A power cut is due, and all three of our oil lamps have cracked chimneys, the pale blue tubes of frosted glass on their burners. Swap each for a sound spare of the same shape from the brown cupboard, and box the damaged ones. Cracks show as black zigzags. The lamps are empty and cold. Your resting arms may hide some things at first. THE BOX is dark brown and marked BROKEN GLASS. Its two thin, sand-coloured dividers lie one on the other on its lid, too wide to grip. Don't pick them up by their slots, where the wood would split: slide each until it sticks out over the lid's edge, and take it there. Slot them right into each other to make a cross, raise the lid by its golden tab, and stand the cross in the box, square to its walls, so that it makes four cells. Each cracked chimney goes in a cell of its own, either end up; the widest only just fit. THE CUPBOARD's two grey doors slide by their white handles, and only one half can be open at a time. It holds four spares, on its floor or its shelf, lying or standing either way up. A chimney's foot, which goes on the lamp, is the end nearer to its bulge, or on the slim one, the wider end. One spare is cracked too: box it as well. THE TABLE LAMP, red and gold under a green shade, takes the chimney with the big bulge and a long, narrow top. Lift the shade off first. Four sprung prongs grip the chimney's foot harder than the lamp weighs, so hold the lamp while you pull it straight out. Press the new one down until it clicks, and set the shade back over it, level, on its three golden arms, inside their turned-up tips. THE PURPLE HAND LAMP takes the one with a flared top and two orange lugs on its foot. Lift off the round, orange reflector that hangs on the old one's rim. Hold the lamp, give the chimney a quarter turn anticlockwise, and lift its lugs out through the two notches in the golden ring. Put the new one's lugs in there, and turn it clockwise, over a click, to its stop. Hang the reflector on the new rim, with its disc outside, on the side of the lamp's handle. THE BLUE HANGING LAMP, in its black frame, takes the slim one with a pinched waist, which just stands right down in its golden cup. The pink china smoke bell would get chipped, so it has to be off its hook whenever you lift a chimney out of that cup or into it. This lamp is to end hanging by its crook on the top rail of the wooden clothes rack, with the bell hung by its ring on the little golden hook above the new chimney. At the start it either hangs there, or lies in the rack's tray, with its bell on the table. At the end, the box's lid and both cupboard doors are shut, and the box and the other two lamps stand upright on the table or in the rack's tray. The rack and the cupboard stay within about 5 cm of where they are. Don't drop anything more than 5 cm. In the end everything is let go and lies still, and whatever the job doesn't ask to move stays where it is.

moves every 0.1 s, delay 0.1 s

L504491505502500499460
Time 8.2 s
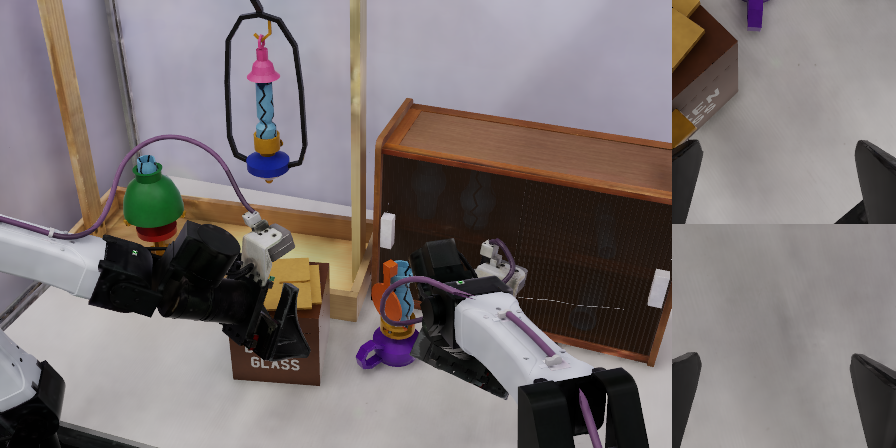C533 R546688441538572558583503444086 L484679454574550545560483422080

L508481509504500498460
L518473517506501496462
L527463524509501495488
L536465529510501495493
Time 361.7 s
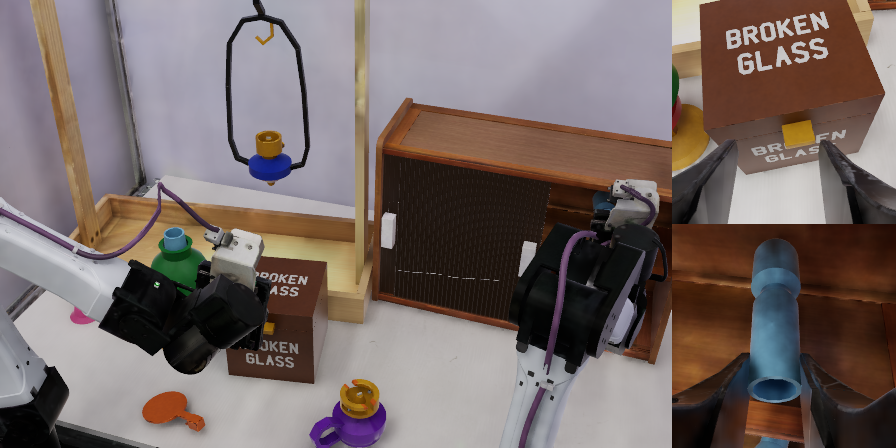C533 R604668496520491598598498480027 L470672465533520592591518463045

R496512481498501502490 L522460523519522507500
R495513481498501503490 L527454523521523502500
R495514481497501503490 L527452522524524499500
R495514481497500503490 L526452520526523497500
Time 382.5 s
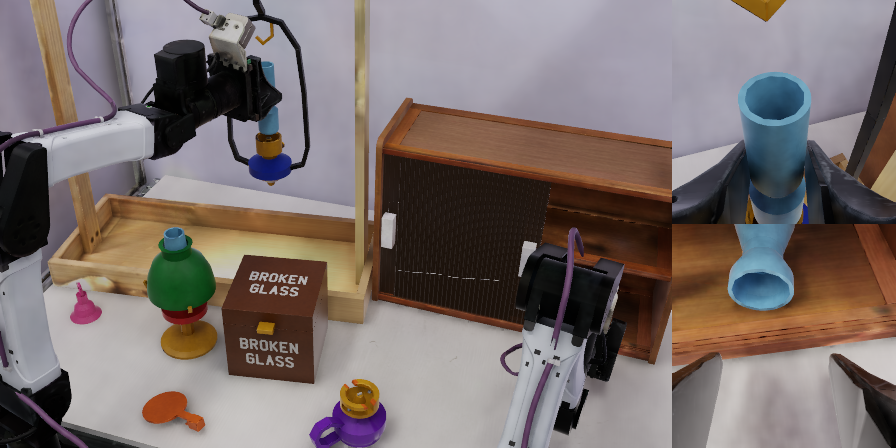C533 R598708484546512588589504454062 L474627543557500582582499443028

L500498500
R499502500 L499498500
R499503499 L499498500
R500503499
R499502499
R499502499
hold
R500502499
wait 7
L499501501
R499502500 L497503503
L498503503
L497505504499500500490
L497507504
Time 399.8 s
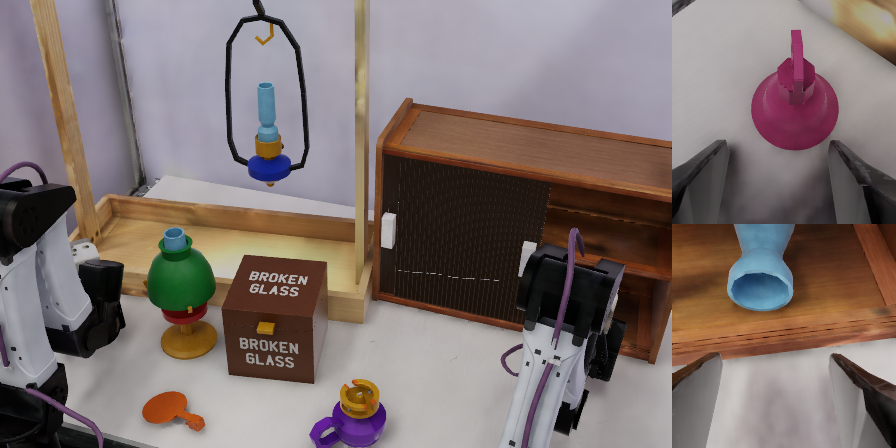C533 R598709484545512588589504454062 L389715506453536580587502550056

L499493524505503500500
L499494522504503500500
L501495517504504500500
L503495513503504500500
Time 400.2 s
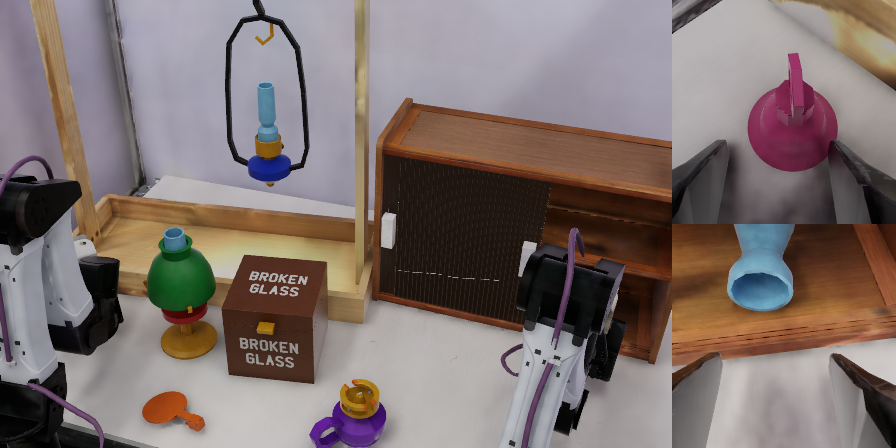C533 R598709484545512588589504454062 L388715510453535581586500550056

L503494511502504501500
L503494510502503501500
L503494510502503501500
L503494509502502500500
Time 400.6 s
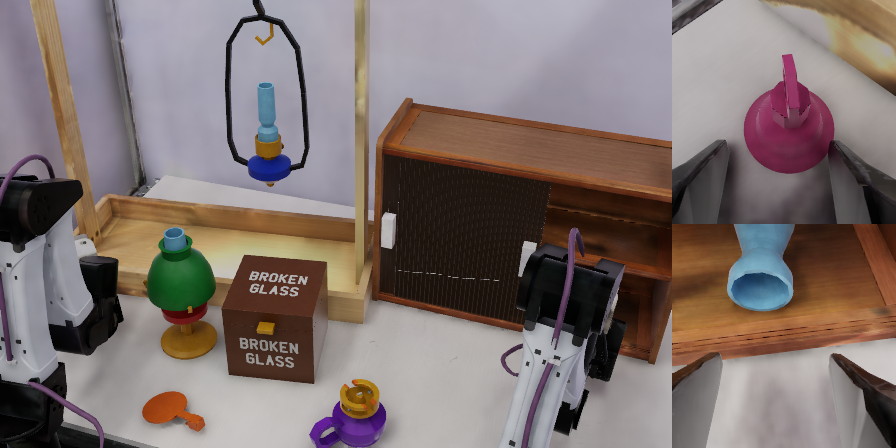C533 R598709484545512588589504454062 L388715511454534582587501549056

L503494508502502500468
L501495506502501500468
L501497503502501500477
hold
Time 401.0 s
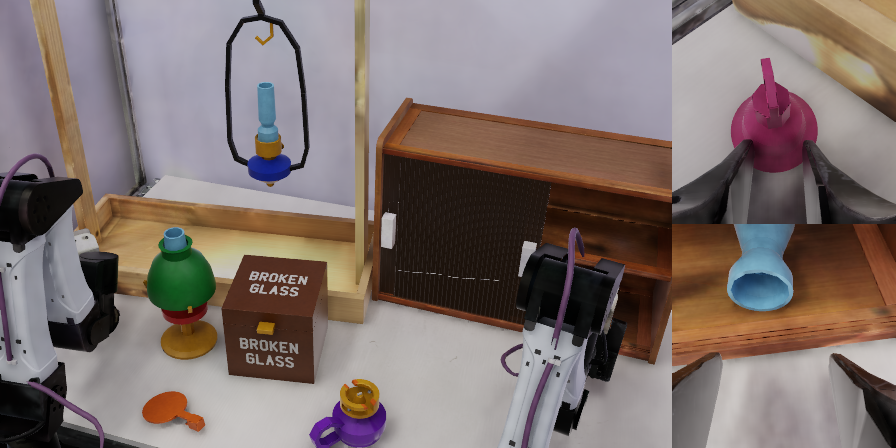C533 R598709484545512588589504454062 L389714513455533583588500548024

hold
hold
hold
hold
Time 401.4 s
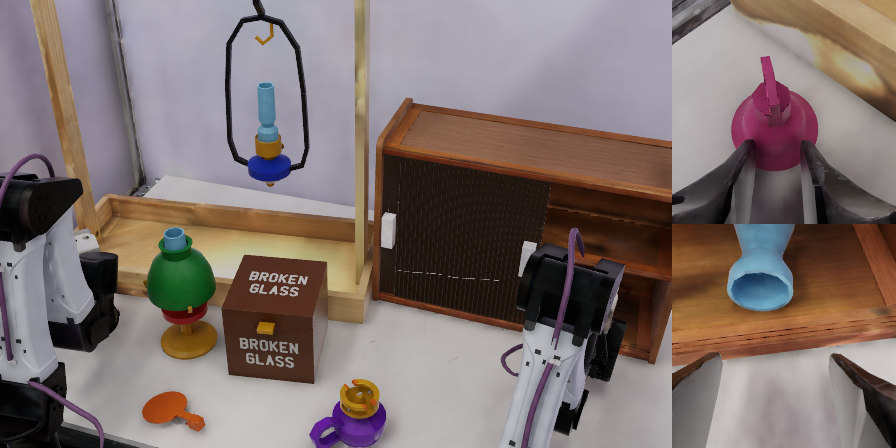C533 R598709484545512588589504454062 L389714513455532583588500548024

hold
L499493498
L499486498
L500476498
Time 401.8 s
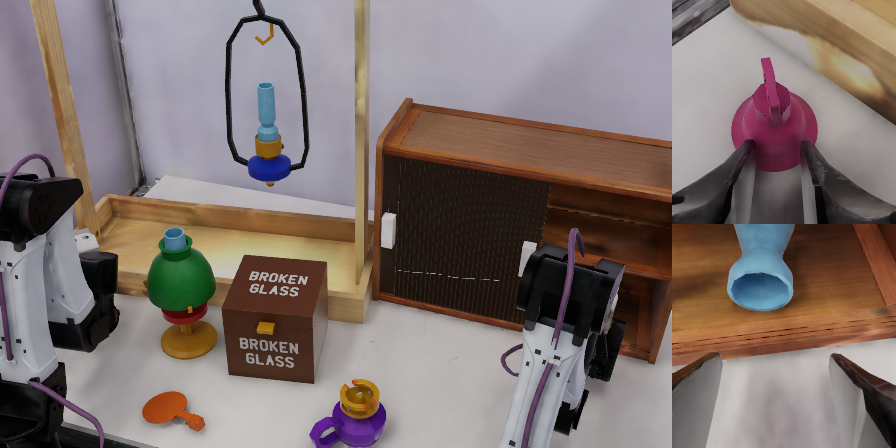C533 R598709484545512588589504454062 L389711513455531584588499547024

L499469499
L499468498497500501500
L499469498495500501500
L499468498494500501500
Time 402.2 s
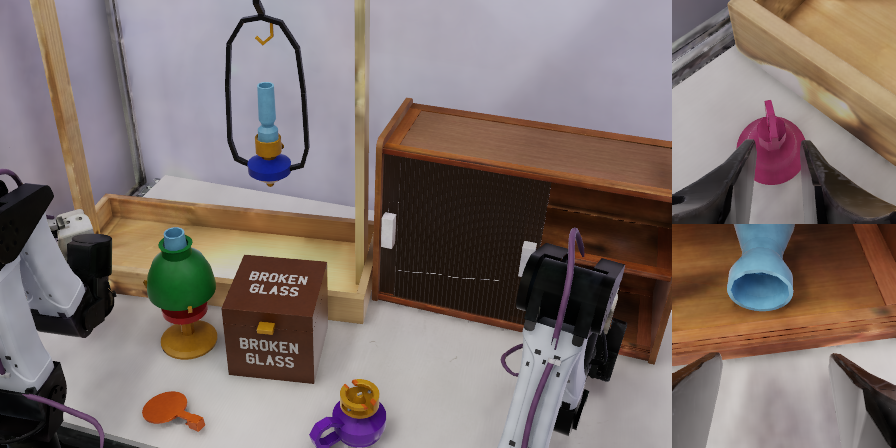C533 R598709484545512588589504454062 L389700514456528585588496547024

L499467496493499501500
L501466497493500502500
L503466498493501502500
L512462503494504502500
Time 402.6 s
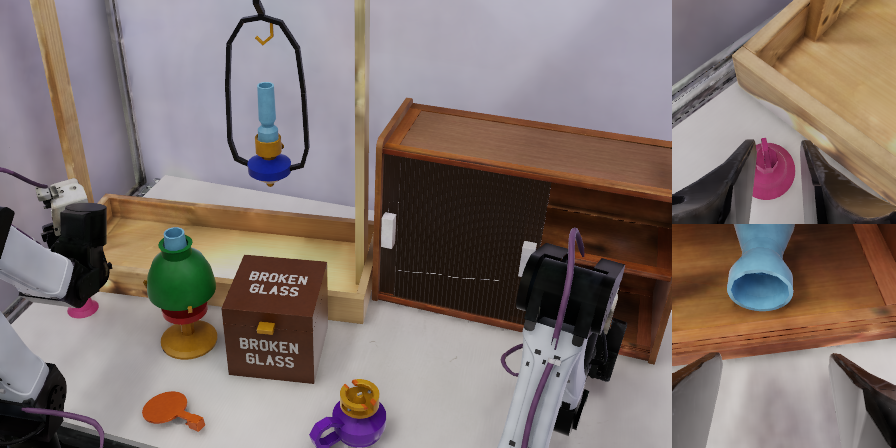C533 R598709484545512588589504454062 L389685515456527586588495547024

L520457507495507502500
L533452511497512502500
L542449513497516502500
L549451510497519502500
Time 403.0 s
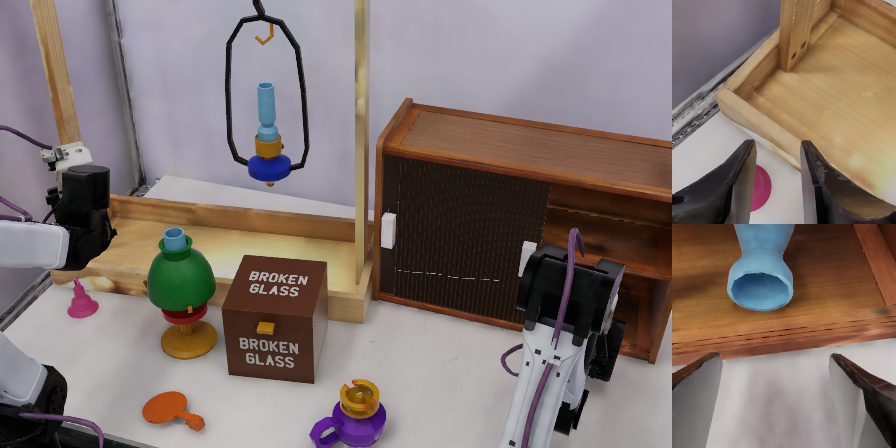C533 R598709484545512588589504454062 L399669521465526590593495537024

L553452508497521502500
L556454504497522503500
L558457502497523503500
L559458499497523504500
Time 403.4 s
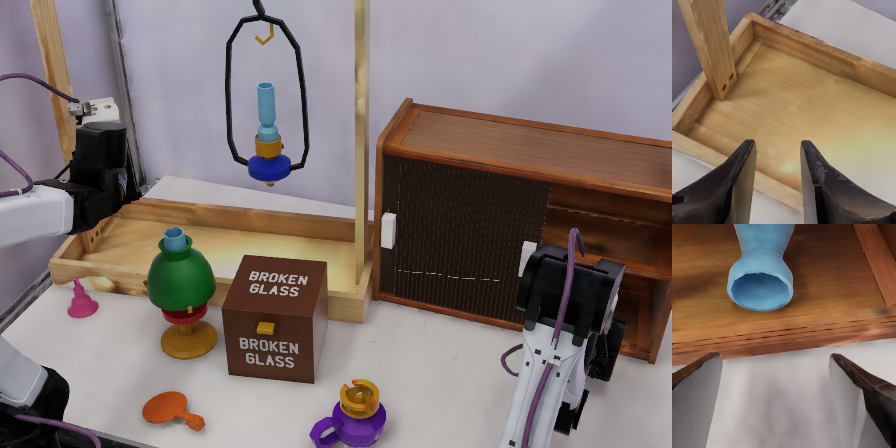C533 R598709484545512588589504454062 L414654524483523596598494519024

L559459497497522504500
L558457494498520504500
L557455492499519503500
L554454490500516503500
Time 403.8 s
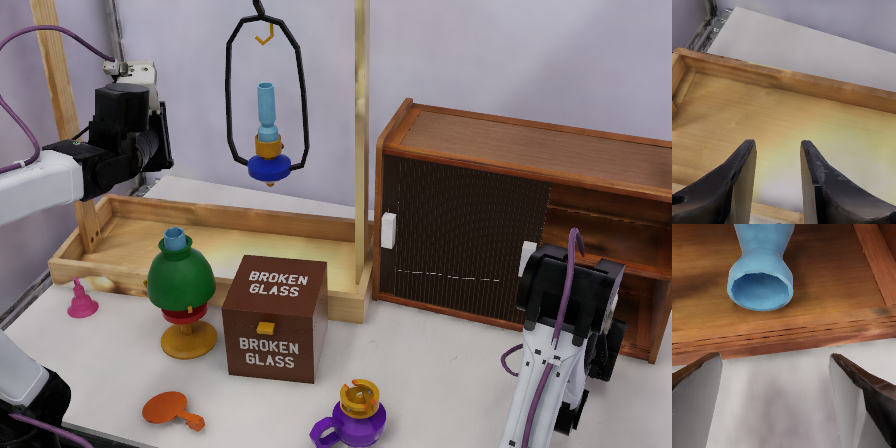C533 R598709484545512588589504454062 L435637525505521598600495496024

L551453489500513503500
L549451490501510503500
L547450492502508503500
L540455496503505504500
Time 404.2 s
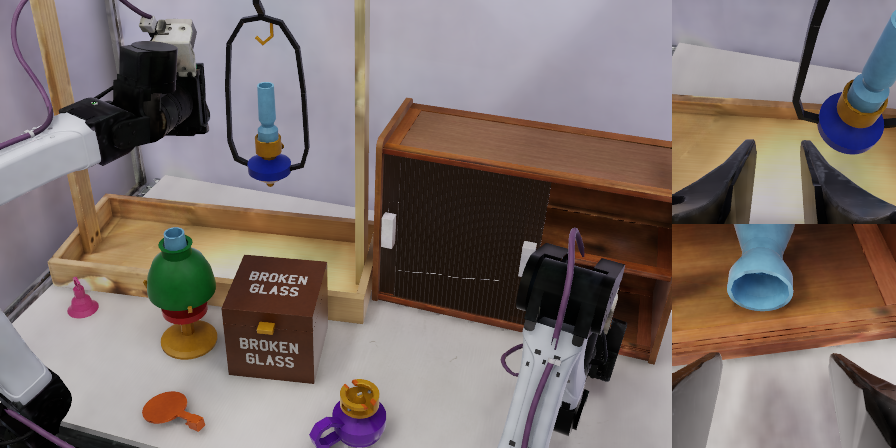C533 R598709484545512588589504454062 L453620523518516597598495482024

L535460498503504504500
L526473502502502505500
L521482505501502505500
L511492509500501505500
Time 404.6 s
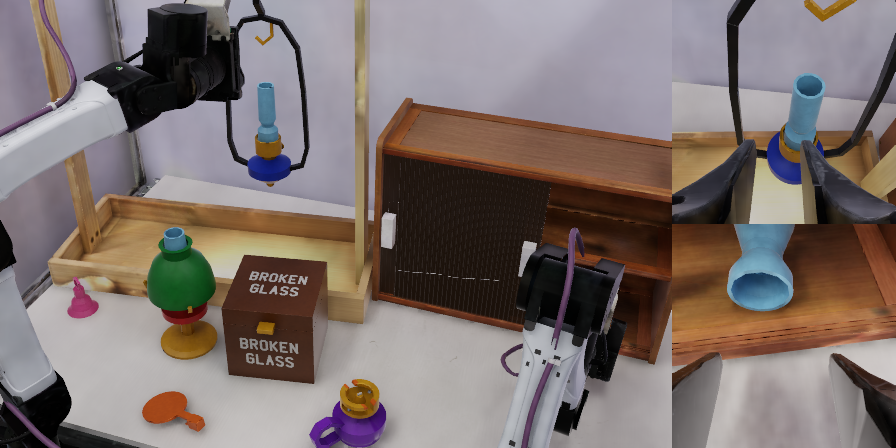C533 R598709484545512588589504454062 L463611526522513597598498478024

L505497512499500504500
L501500514499500503500
L501499515
L500498516
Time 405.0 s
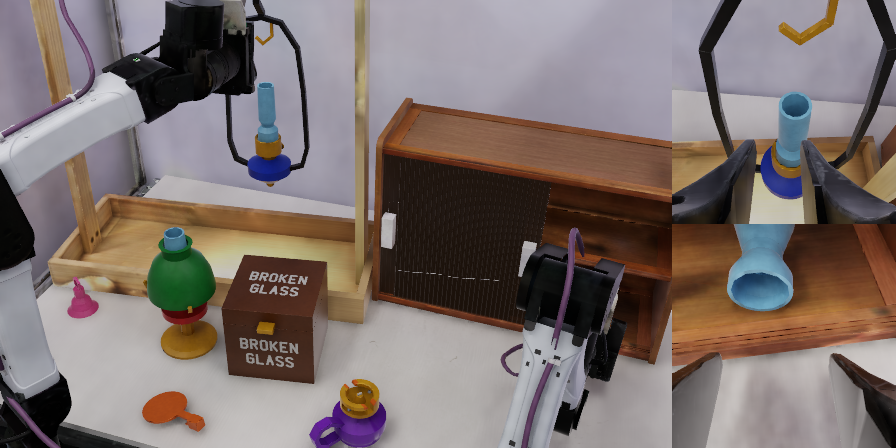C533 R598709484545512588589504454062 L465612531521515597598500479024

L502496516
L503495510
L502494508
L501494507
